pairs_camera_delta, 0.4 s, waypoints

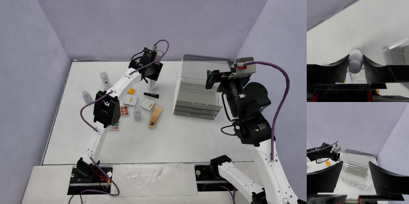R 250 -117 664, -11 -88 46, 99 -11 3, 86. L 2 -160 1062, 32 -17 93, 89 40 -23, 45. Camera 940, 1 -52 -85

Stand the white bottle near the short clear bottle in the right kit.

R: rotation rx=+0.1 ry=+0.0 rz=+0.0 | L: position x=+14 y=+8 z=+10 rotation rx=-0.4 ry=+0.2 rz=+0.9 grip=-45
